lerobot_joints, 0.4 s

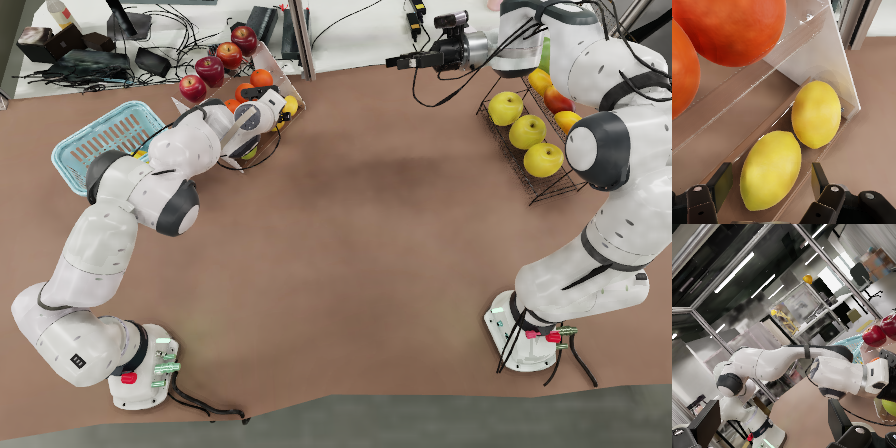R joints -3 15 7 -110 89 87 -84, 558 -206 447, -13 99 3, 75 12 -66, 89. L joints -45 55 20 -87 18 174 -54, 739 138 61, 61 -9 -79, -3 -100 8, 73. Camera -160 -21 1158, 40 -2 -92, -9 -100 -2
{"right_j1.pos": -2.8, "right_j2.pos": 14.7, "right_j3.pos": 6.8, "right_j4.pos": -109.6, "right_j5.pos": 89.2, "right_j6.pos": 86.9, "right_j7.pos": -83.6, "right_grip.pos": 100, "left_j1.pos": -44.9, "left_j2.pos": 54.8, "left_j3.pos": 19.5, "left_j4.pos": -87.2, "left_j5.pos": 17.9, "left_j6.pos": 174.4, "left_j7.pos": -54.0, "left_grip.pos": 81}

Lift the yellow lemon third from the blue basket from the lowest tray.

{"right_j1.pos": -2.8, "right_j2.pos": 14.7, "right_j3.pos": 6.8, "right_j4.pos": -109.6, "right_j5.pos": 89.2, "right_j6.pos": 86.9, "right_j7.pos": -83.6, "right_grip.pos": 100, "left_j1.pos": -43.3, "left_j2.pos": 58.6, "left_j3.pos": 18.5, "left_j4.pos": -82.1, "left_j5.pos": 17.9, "left_j6.pos": 173.4, "left_j7.pos": -53.4, "left_grip.pos": 81}
